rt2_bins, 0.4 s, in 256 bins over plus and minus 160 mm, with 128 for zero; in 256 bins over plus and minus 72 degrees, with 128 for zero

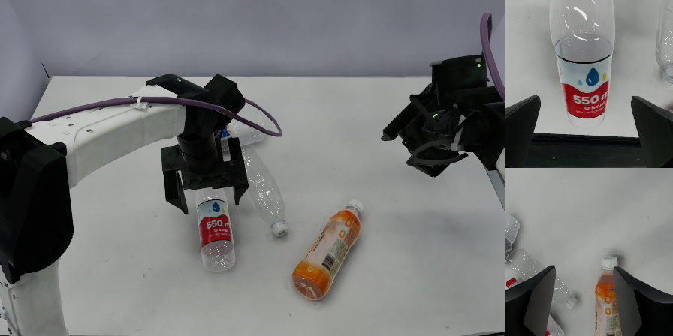R 340 -254 203, 69 -5 -72, -52 -73 -45, 57. L 299 86 96, 16 -1 -99, 17 -98 4, 92. Camera -115 4 709, 63 0 -78, 0 -100 0

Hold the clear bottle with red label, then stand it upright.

0 126 132 134 131 130 129 96 121 122 128 129 133 129 0
